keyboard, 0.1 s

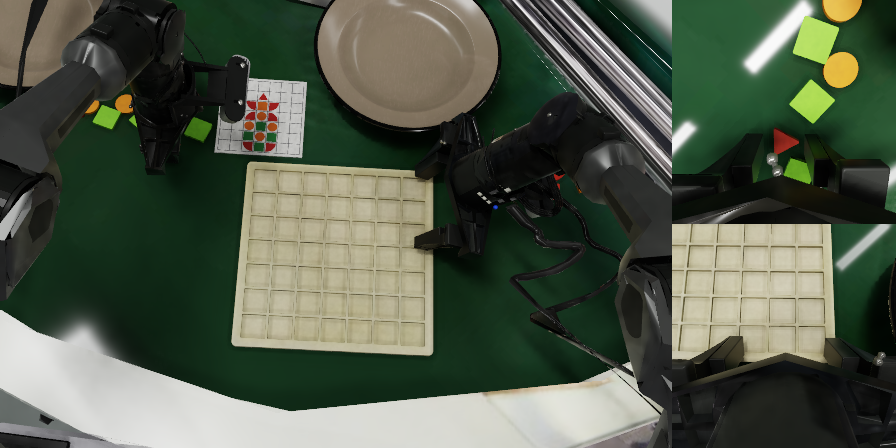R 149 844 356, -51 86 2, 3 0 100, 76. L -151 851 444, -1 100 0, 4 0 100, 35. Camera 865, 5 93 36, 100 -5 0

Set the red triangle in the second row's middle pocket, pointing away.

R> a1 L> f2 s1
